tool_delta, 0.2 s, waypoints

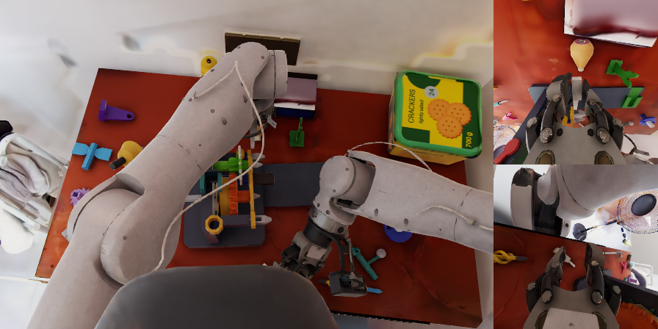R 83 775 49, -43 55 -71, -80 -60 2, 38. L 14 747 403, 0 98 19, 100 -1 3, 17. Camera 852, 0 93 37, 100 0 0

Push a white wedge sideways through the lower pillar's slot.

R504497505513493486501 L502498499501501500483
